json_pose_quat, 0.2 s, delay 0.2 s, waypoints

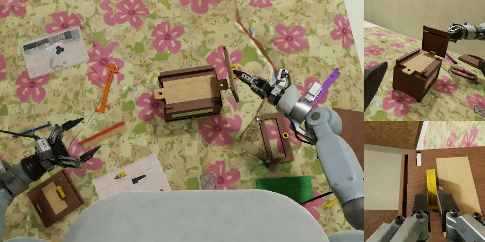R 505 -168 225, 62 77 -18, 4 -26 -96, 10. L 311 248 292, 55 -84 -4, -82 -54 20, 100. Camera 97 6 1200, 26 0 -97, -2 -100 0
{"right": {"position": [0.505, -0.168, 0.225], "rotation": [0.579, -0.747, 0.182, -0.271], "gripper": 0.010}, "left": {"position": [0.311, 0.248, 0.292], "rotation": [0.389, 0.663, -0.279, 0.575], "gripper": 0.100}}

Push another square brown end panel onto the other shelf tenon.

{"right": {"position": [0.504, -0.163, 0.225], "rotation": [0.589, -0.741, 0.185, -0.263], "gripper": 0.000}, "left": {"position": [0.312, 0.248, 0.292], "rotation": [0.389, 0.663, -0.280, 0.575], "gripper": 0.101}}
